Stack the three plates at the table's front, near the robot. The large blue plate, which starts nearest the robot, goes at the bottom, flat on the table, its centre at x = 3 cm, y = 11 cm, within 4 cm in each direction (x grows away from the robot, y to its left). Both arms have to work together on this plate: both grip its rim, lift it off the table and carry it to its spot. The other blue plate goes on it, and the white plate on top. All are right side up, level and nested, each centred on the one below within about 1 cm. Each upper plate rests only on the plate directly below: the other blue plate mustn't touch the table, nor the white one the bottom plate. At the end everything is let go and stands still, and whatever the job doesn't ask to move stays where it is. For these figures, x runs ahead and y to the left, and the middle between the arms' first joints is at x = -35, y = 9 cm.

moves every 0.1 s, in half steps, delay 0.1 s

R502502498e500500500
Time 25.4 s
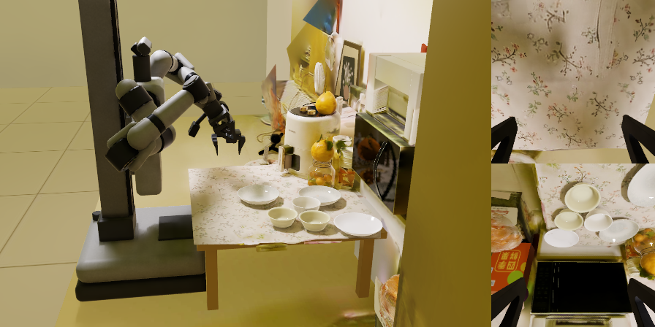C520 R487626645554583509485499599089e409622592 L480677751499600500401499485089e420591798

R507502495504504501500e500504500
R511508489506506503500e500508500
R519516480509510505500e500512502
R525518477513512506500e500516502
R527524475517514506500e500520502
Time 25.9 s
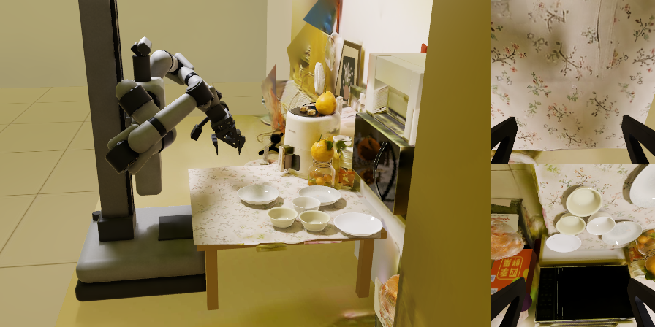C520 R490631642551586511490493599089e409624592 L480677751499600500401499485089e420591798

R530528472519516507500e499524504
R534536470521518509500e499528504
R536542472523518509500e503530506
R535548478525516509500e505534509
R534552484525516509500e507536511
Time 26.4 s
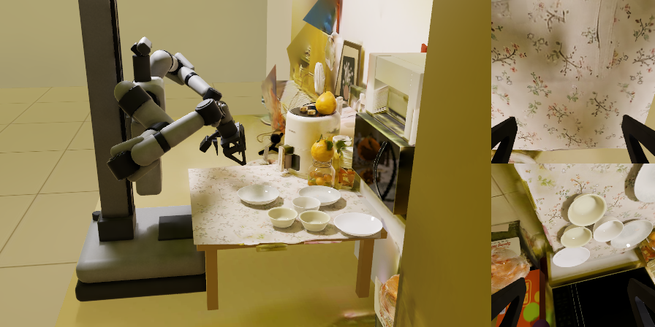C520 R497644636544587520504475597089e409631593 L480677751499600500401499485089e420591798

R533558494527516512500e509538511
R531560506527514512500e512540514
R530564516527510512500e514542518
R529562528527508510500e518542520
R527560540527506510500e517540522
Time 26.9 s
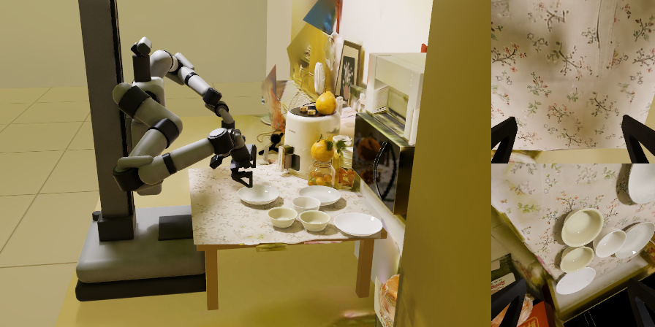C520 R504662639535586536516456588089e412641597 L480677751499600500401499485089e420591798

R523556553527504510500e521538523
R520552565525500509500e523536525
R517546573523498509500e525534527
R512540578521496509500e525532527
R510530580519496507500e525530527
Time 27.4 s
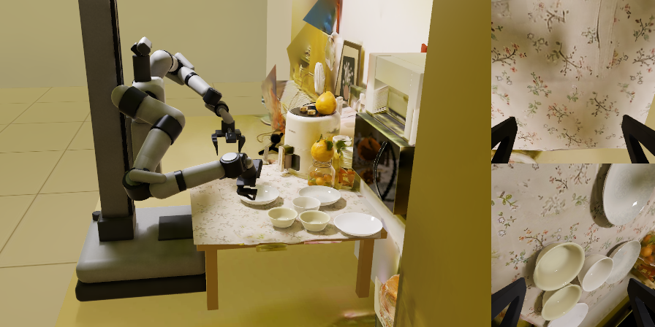C520 R506678658525580554519441578089e417650603 L480677751499600500401499485089e420591798

R508522580518494504500e523526527
R506518577516494502500e523522525
R503512571514494502500e521518523
R500508563512494504500e520514521
R502504551510494503500e518512516
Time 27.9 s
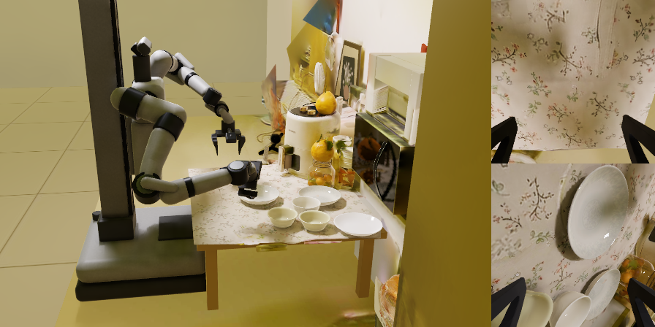C520 R504683677517573566516432572089e421655608 L480677751499600500401499485089e420591798

R503502537508498501500e513508512
R506498519e507504507
R505498507e504502502
R506496503
R504496501
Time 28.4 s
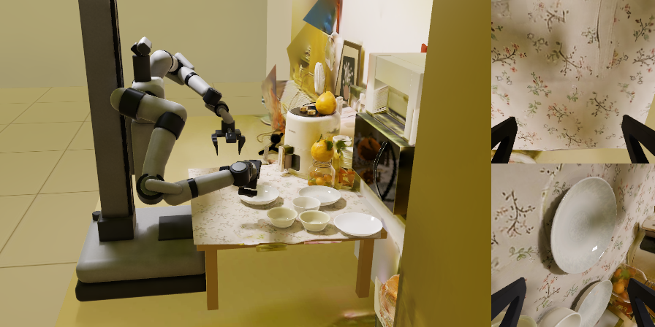C520 R504684682515572568516430570089e423656610 L480677751499600500401499485089e420591798

R506496501
R504498499
R504498499
R504498501
R504498501
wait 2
L502502498498504498500
R500502500 L506504497497510496500
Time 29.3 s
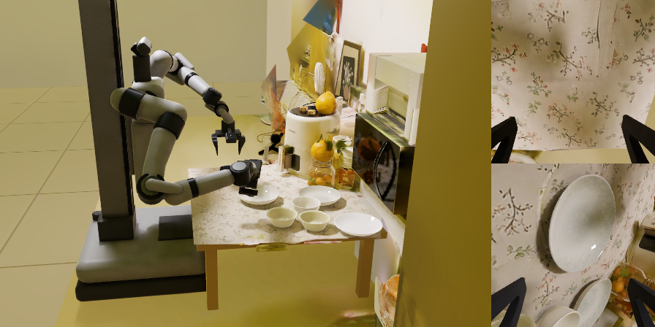C520 R505684682516571568516430569089e424656610 L480677750499600500401499486089e420590798

R500506502500498500493 L513510492493522489492
R500508502500498500493 L519514490490530483492
R500512500500500500488 L526518487487538476488e482480500
R498514500500500500492 L530522490487542474493e484480498
R498516502500498500487 L535516492487544472487
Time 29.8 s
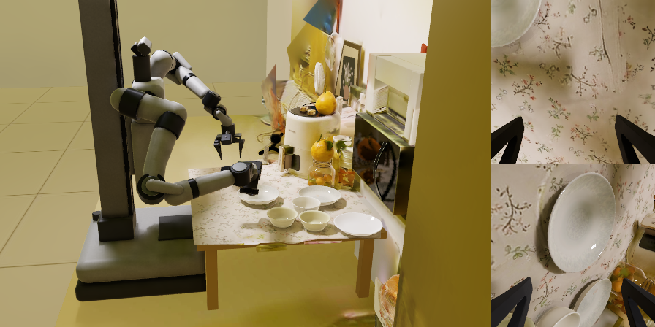C520 R506684683517571569516429569074e424657611 L482683745509599486402511515073e417590799

R498516502500498502492 L542510489486546470492
R496516501500498502487 L534518488485544474488
R498514500498500500492 L528524487485544476492
R498514500498500500488 L530522484485546474487
R498514502500498500492 L529522482485546474492
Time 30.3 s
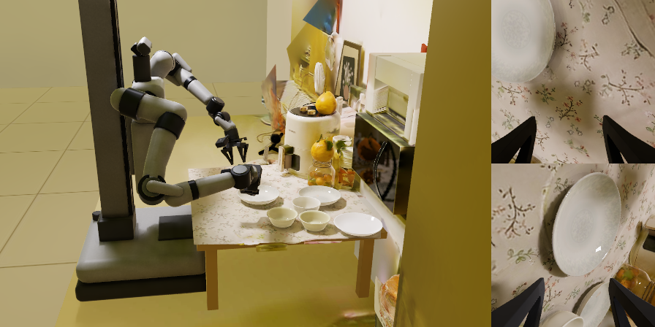C520 R506687683517571568516430570053e424658613 L492685742524591467421538548052e418592799

R498516502500498500487 L528522473483546476488
R498518502500500500492 L528522473481548475492
R498514502500500500488 L528520473483548476487
R496516501500498502492 L526522471483546476492
R496516501500498502490 L522520471483542478490
